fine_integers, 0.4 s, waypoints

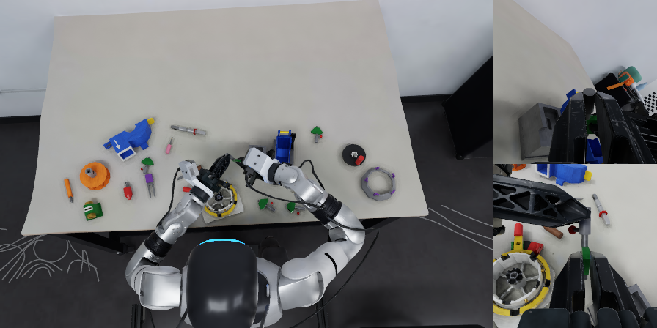R 320 -19 149, 44 76 -48, 89 -44 12, 5. L 327 17 162, 83 -56 -2, -36 -56 74, 8. Camera -10 -36 1051, 34 0 -94, -1 -100 -1
31955,-1912,14881,-19654,-13239,-12646,495,32742,1729,16206,17416,2147,13018,832

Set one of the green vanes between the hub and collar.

31981,-1918,14894,-19656,-13244,-12668,0,32651,1754,16231,17368,2146,13036,2081
